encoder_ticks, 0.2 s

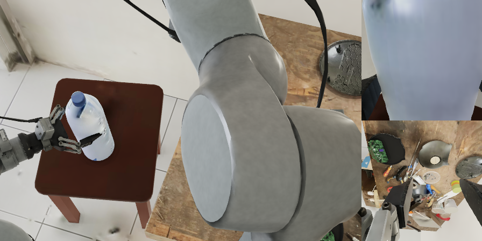R joints -95 -87 60 77 51 -23 -83, 513 -167 399, 8 -41 -91, 98 20 0, 55. L joints 59 -62 -16 -60 -27 -27 47, 516 177 -48, 69 -71 -14, -72 -70 0, 92. Camera 62 -187 1112, 40 11 -91, 27 -96 0
964,1062,2732,2926,2633,1782,1101,55,2723,1340,1871,1360,1742,1741,2584,92

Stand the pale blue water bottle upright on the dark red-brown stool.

964,1062,2732,2926,2633,1782,1101,56,2724,1337,1870,1360,1739,1743,2585,100
